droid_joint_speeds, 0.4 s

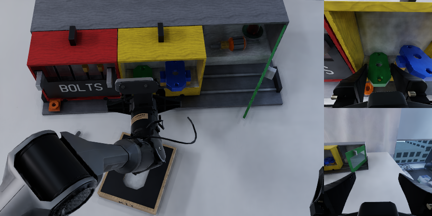R joints -4 0 -2 -7 19 8, 177 -318 168, 97 -13 -19, -14 -99 -1, 98. L joints -48 122 -59 -64 -53 27, 437 66 63, 94 7 -34, 7 -100 0, 51. Camera -9 17 755, 48 0 -88, 1 -100 0

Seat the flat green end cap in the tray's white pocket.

[0.00, 0.00, 0.00, 0.00, 0.00, 0.00, 0.00, 0.00, 0.00, -0.01, -0.02, 0.02, 0.02, 0.66]
